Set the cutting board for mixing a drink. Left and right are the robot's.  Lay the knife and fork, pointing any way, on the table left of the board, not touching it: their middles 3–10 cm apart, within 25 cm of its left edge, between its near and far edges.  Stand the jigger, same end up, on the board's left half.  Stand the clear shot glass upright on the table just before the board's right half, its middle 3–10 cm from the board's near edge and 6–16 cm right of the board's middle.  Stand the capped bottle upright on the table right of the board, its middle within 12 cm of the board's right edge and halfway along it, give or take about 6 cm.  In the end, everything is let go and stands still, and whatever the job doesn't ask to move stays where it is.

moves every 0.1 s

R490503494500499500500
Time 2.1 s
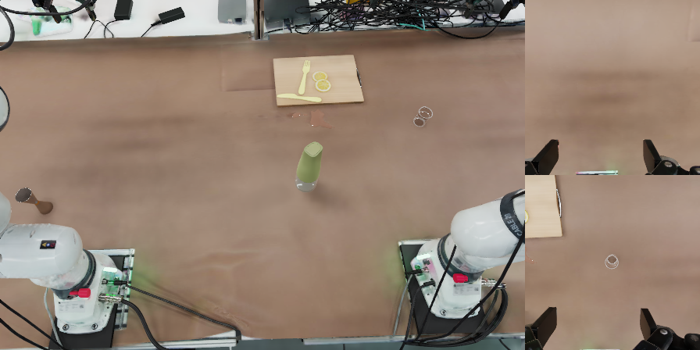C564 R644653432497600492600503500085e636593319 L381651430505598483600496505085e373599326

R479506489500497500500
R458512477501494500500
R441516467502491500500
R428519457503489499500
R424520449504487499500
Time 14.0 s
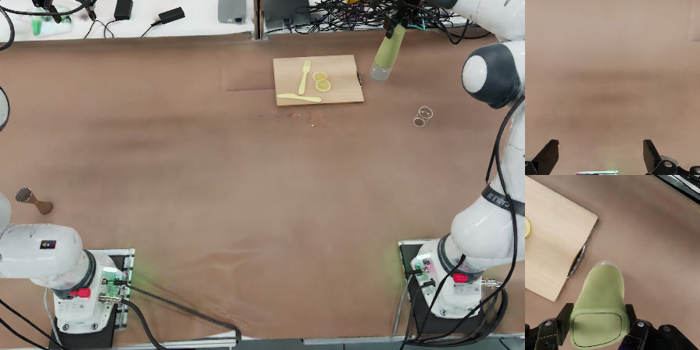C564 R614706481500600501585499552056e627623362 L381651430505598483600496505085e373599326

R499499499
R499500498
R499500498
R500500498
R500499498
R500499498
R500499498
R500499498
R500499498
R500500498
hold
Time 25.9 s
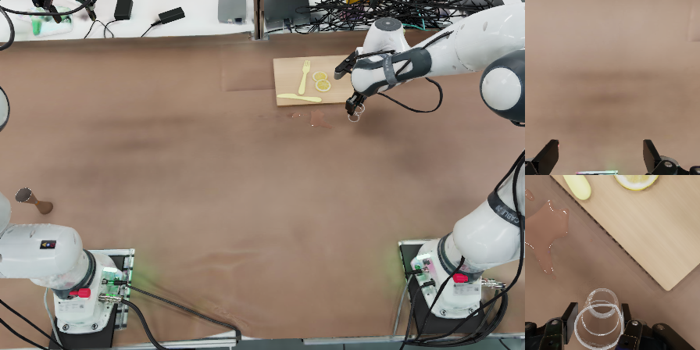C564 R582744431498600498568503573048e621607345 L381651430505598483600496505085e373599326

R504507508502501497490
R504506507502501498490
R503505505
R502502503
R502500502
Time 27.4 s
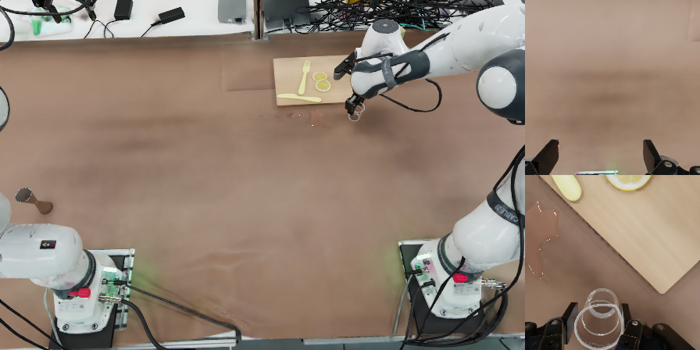C564 R583746433500600500568500573048e620608346 L381651430505598483600496505085e373599326

R501499500500501500524
R501499500500500500524
R501498500500500500524
R501498499500500500515
R501488499
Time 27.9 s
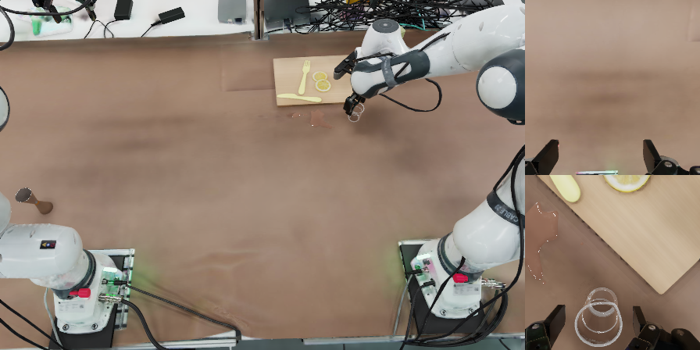C564 R583746433500600500569500573071e620608346 L381651430505598483600496505085e373599326

R501478498
R488462506502493503500
R475450512505486506500
R454457522507474511500
R438470528508466516500
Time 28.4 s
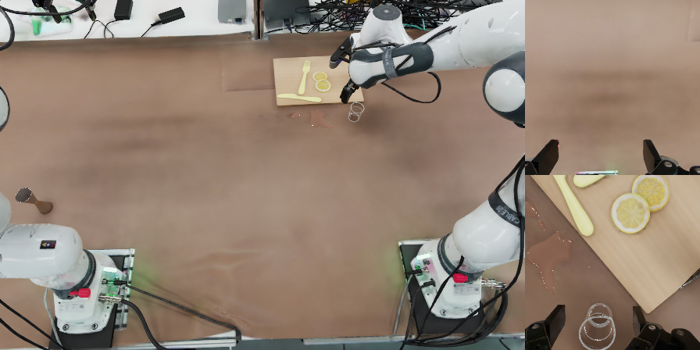C564 R577735439495600507560497580071e621606343 L381651430505598483600496505085e373599326

R432490533507463519500
R431506539507464521500
R444520535504472518500
R456528531502479515500
R472522520500488511500
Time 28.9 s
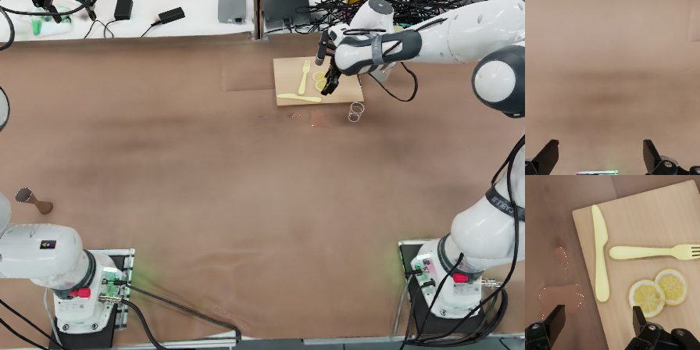C564 R555736450473596508522498598071e621614353 L381651430505598483600496505085e373599326

R481512512500493508500
R487502505500496506500
R490495500500497505500
R492493498499498504500
R493494497499498504500
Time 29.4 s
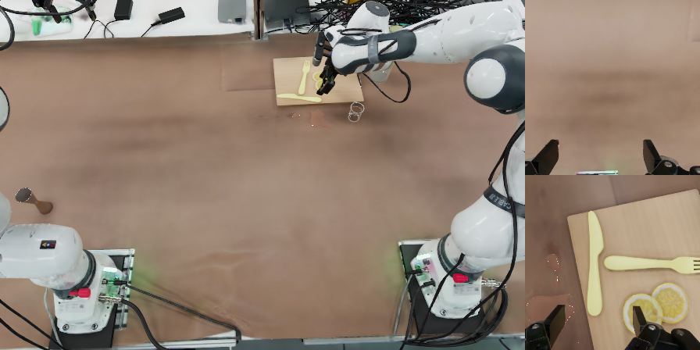C564 R552739453470595507519498598071e621618358 L381651430505598483600496505085e373599326

R494495496499498504500
R495496495499498504500
R495496495499498504500
R495496495499498504500
R495496495499498504500
R495496495499499504500
R497497496499499503500
R499499496
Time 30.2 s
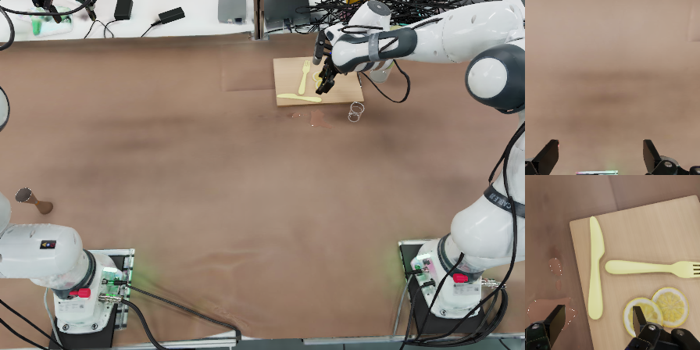C564 R551738453467594507519499598071e622618358 L381651430505598483600496505085e373599326

R499499496
R499499496
R498499496
R499499496
R499499496
R499500496
R499500496
R499500496
R499500496
R494513493499499501468
R489527491499499501468
R488534493500499500470
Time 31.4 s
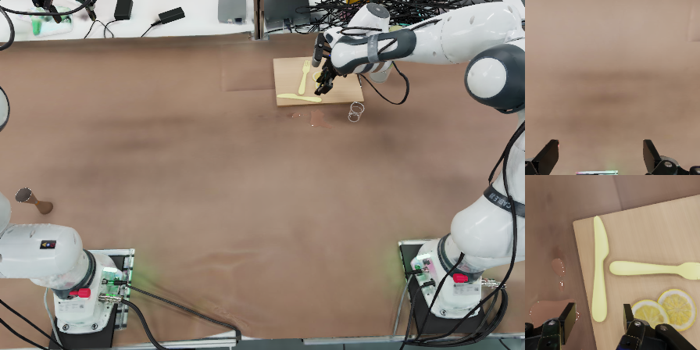C564 R550741451467594506518500598045e622619358 L381651430505598483600496505085e373599326

R487538497500500500487
R490531500
R494522503
R497513506
R499509507
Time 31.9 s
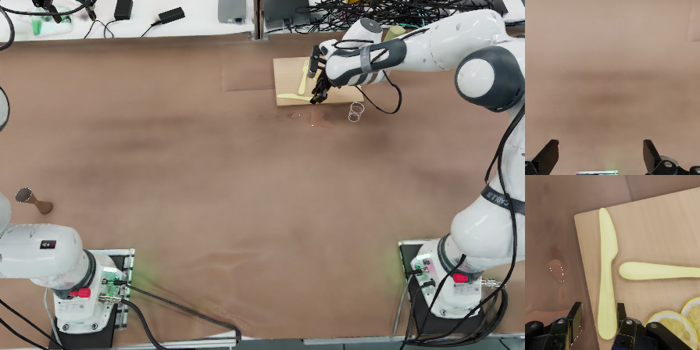C564 R547750449465594504518502598039e620624362 L381651430505598483600496505085e373599326

R499508507
R499509507
R499510507
R499511507
R499510507
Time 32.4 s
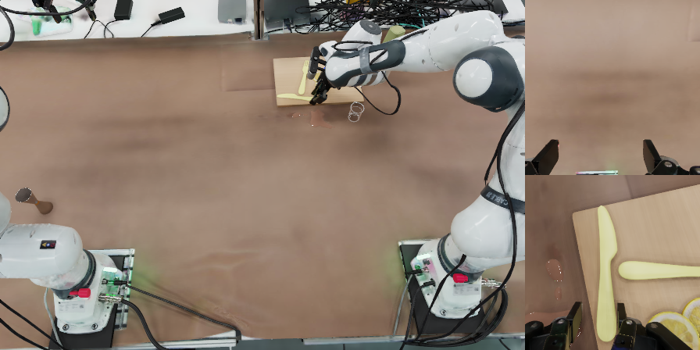C564 R547752449465594504519502598039e620624363 L381651430505598483600496505085e373599326

R500508507502499498500
R500506507502499498500
R500504506502499498500
R500504506502499498500
R499504506
R499504506
R500504506
R500504506
R500504506
R500504506
R500504506
R499504505
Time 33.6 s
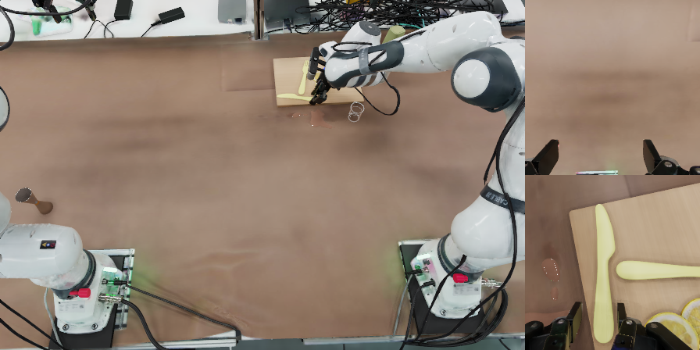C564 R547752450465594505518501598039e620625363 L381651430505598483600496505085e373599326

R499504504
R500503502
R501502502
R502501501
R502500501
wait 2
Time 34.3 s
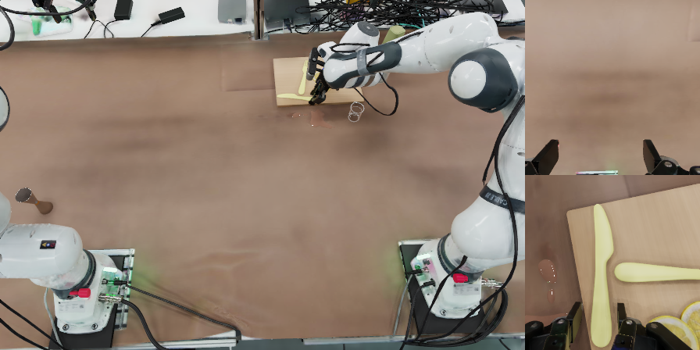C564 R546753451466594506518501598039e619626363 L381651430505598483600496505085e373599326

hold
hold
R501500501500500500462
R500500500500500500462
R500500500500501500465
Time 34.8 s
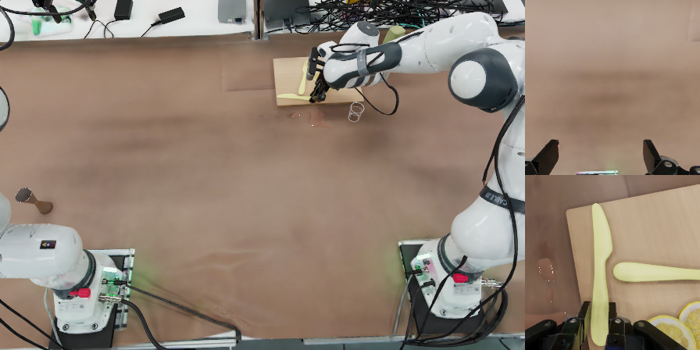C564 R547753451466594506517500599020e619626363 L381651430505598483600496505085e373599326

R500501499500501500480
R500501499500501500480
R500501499499501500480
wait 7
R500500499
hold
R500499499
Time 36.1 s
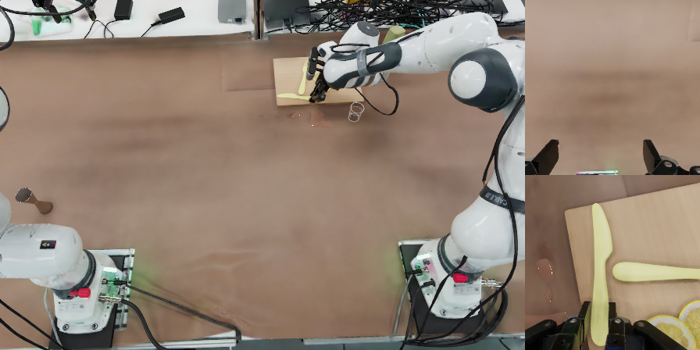C564 R547753451466594506518500598020e619626363 L381651430505598483600496505085e373599326

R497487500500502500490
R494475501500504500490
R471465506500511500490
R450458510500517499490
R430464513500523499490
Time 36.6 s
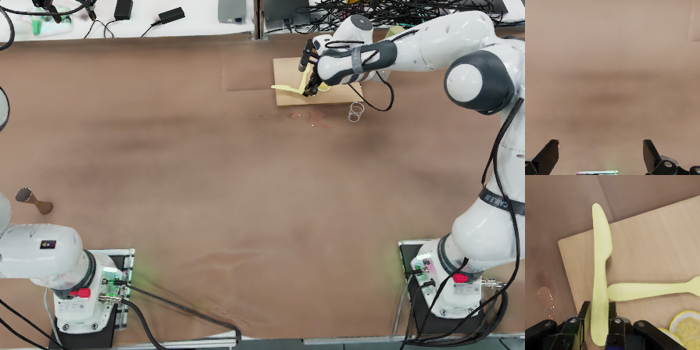C564 R538746454467594511531500595020e614626361 L381651430505598483600496505085e373599326

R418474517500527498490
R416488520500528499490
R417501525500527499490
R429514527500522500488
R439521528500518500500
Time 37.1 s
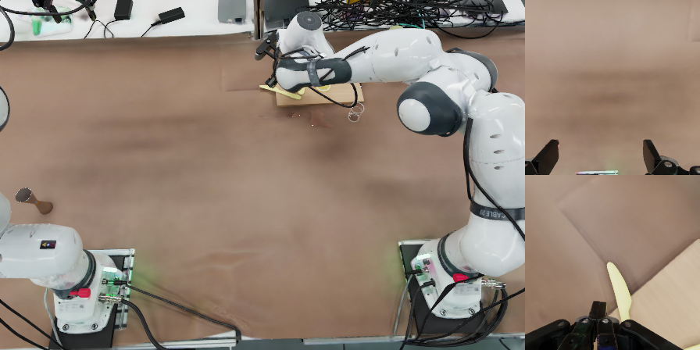C564 R506741456473594520561501579001e593634357 L381651430505598483600496505085e373599326

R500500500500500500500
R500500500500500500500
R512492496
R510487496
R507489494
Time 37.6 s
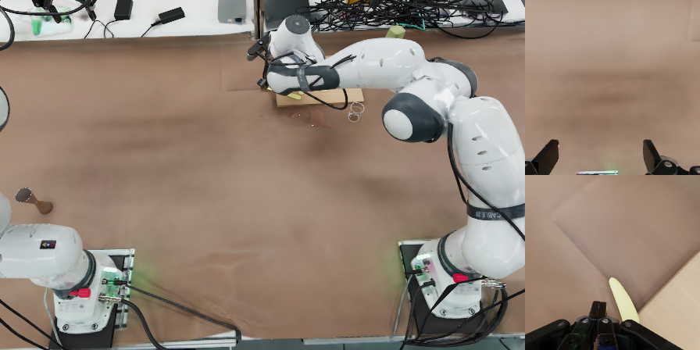C564 R502744459474594521565501576001e589641358 L381651430505598483600496505085e373599326

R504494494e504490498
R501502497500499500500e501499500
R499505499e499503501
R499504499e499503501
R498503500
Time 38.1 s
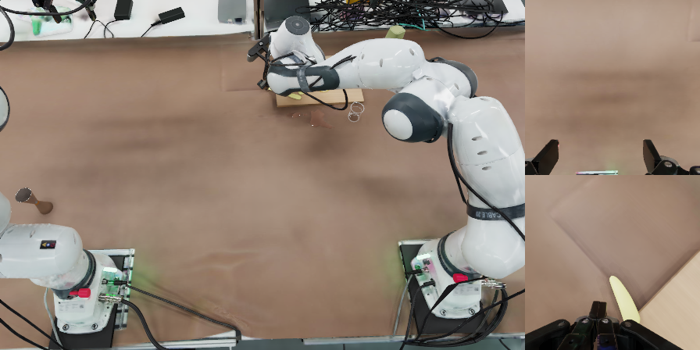C564 R503745458475594521565501576001e589641358 L381651430505598483600496505085e373599326

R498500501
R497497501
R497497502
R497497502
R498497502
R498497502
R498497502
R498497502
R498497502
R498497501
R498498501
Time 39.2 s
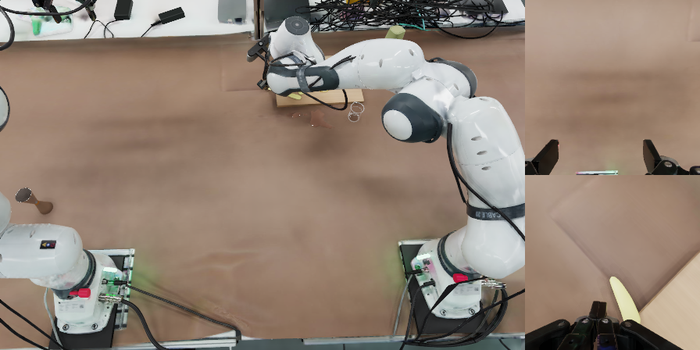C564 R502745458474594521565501576001e589641358 L381651430505598483600496505085e373599326

hold
hold
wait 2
R509496498501498501538
R519491497502495502538
R538484493504490505535
